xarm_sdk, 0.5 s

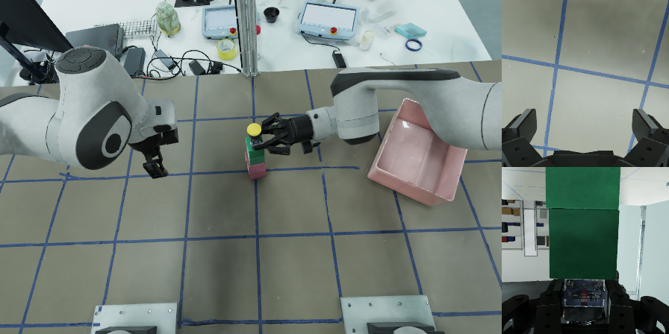R 554 -6 237, -18 98 -9, -98 -18 -1, 31. L 480 239 287, 1 0 -100, -98 -19 -1, 85. Camera 183 -11 876, 41 3 -91, -2 -100 -4
right.set_servo_cartesian([553.5, -5.7, 237.5, -176.3, 85.0, -75.8])
right.set_gripper_position(309)
left.set_servo_cartesian([480.3, 239.0, 287.1, -179.7, 0.1, -79.2])
left.set_gripper_position(850)

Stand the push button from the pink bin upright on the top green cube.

right.set_servo_cartesian([556.8, -22.6, 237.4, -176.6, 85.0, -76.0])
right.set_gripper_position(850)
left.set_servo_cartesian([480.3, 238.9, 287.1, -179.6, 0.2, -79.2])
